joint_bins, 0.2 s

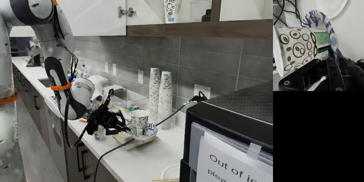R joints -7 3 36 -149 -103 131 55, 495 118 187, 74 -42 -53, -48 23 -85, 9. Camera 13 -618 626, 56 78 -27, 81 -59 0

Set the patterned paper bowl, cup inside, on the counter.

129 147 127 131 115 115 140 0
